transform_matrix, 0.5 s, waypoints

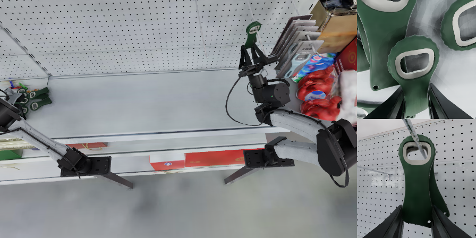R 312 -261 353, 83 28 48, 31 -95 2, 35. L 243 741 10, -1 -1 -100, -11 -99 1, 30. Camera -187 -3 928, 39 -1 -92, -4 -100 -1
right matrix: -0.462 0.313 0.830 0.312 -0.134 -0.950 0.283 -0.261 0.877 0.020 0.480 0.353; gripper: 0.035
left matrix: 0.994 -0.111 -0.009 0.243 -0.112 -0.994 -0.005 0.741 -0.009 0.006 -1.000 0.010; gripper: 0.030

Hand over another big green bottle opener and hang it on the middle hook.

right matrix: -0.477 0.313 0.821 0.311 -0.138 -0.950 0.281 -0.262 0.868 0.021 0.496 0.354; gripper: 0.000
left matrix: 0.994 -0.111 -0.001 0.243 -0.111 -0.994 -0.005 0.741 0.000 0.005 -1.000 0.010; gripper: 0.000
